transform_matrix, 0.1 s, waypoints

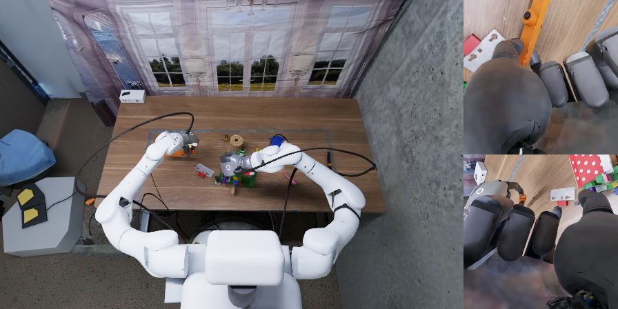R 436 27 246, 65 -4 -76, -7 -100 -1, 29, tips -66 -141 233, -62 -177 233, -26 -135 139, -12 -143 129, 5 -151 122. L 567 239 122, -9 36 -93, 95 -24 -19, 5, tips -62 161 215, -63 174 215, -32 147 125, -13 153 117, 9 153 118. Camera -107 31 1335, 48 0 -88, 1 -100 1
right matrix: 0.759 -0.074 0.647 0.436 -0.064 -0.997 -0.039 0.027 0.648 -0.012 -0.761 0.246; gripper: 0.029; thumb: -0.066 -0.141 0.233; index: -0.062 -0.177 0.233; middle: -0.026 -0.135 0.139; ring: -0.012 -0.143 0.129; little: 0.005 -0.151 0.122
left matrix: 0.290 0.953 -0.090 0.567 0.900 -0.240 0.364 0.239 0.325 -0.186 -0.927 0.122; gripper: 0.005; thumb: -0.062 0.161 0.215; index: -0.063 0.174 0.215; middle: -0.032 0.147 0.125; ring: -0.013 0.153 0.117; little: 0.009 0.153 0.118

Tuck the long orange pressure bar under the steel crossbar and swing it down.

right matrix: 0.635 0.063 0.770 0.402 0.063 -0.998 0.030 0.069 0.770 0.029 -0.638 0.289; gripper: 0.038; thumb: -0.067 -0.139 0.234; index: -0.063 -0.179 0.233; ring: -0.012 -0.144 0.129
left matrix: 0.152 0.950 -0.272 0.564 0.976 -0.101 0.192 0.227 0.155 -0.295 -0.943 0.154; gripper: 0.000; thumb: -0.063 0.160 0.215
